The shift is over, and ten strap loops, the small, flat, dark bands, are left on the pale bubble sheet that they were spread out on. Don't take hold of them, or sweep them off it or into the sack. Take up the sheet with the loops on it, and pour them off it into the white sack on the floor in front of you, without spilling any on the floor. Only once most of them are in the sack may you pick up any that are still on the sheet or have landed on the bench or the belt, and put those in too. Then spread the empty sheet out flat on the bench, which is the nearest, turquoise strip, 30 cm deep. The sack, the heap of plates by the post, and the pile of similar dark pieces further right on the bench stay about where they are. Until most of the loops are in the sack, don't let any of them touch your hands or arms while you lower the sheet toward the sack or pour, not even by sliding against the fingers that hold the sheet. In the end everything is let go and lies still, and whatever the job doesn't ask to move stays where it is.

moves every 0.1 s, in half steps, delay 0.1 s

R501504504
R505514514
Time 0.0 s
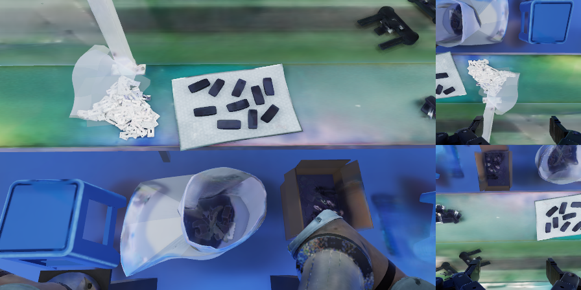C566 R596579331499588548400500499087 L405581324499589545400499499087

R508532530500498500500
R513556550
R513582569500494500500
R509606586501494499500
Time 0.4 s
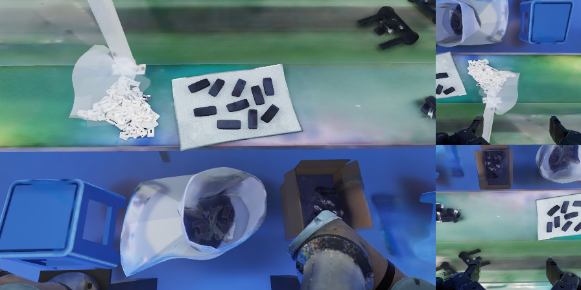C566 R597583335499588548400500499087 L405581324499589545400499499087

R501632598501492499500
R488654604501490499500
R472674607501490499500
R454690602503490500500
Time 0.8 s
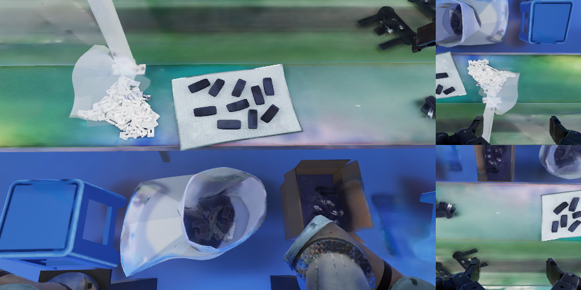C566 R597597346498587548400500496087 L405581324499589545400499499087

R434700591503488500500
R415708576503488500500
R399708555503488500500
R387704536503488500500
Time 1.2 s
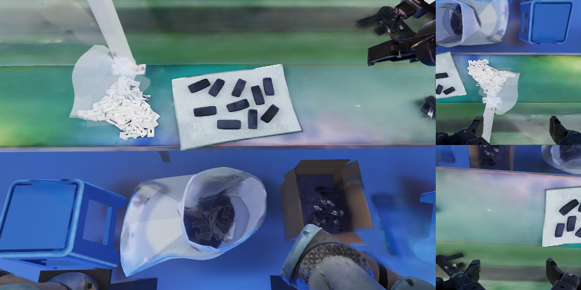C566 R591621358496587549400500491087 L405581324499589545400499499087

R379694514504490502500
R376680495504490502500
R378664477504490502500
R386644465504490502500
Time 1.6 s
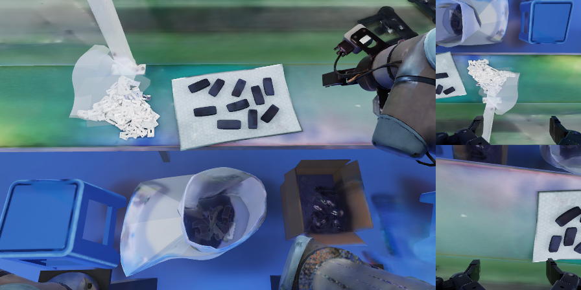C566 R577644361493586550401500486087 L405581324499589545400499499087

R396622458504492502500
R411600456503492500500
R429578459503494500500
R447554467
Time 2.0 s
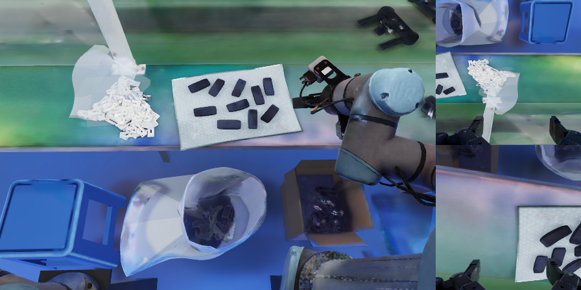C566 R564660357491585552402500483087 L405581324499589545400499499087

R466534477
R480520486
R491510492
R495506497
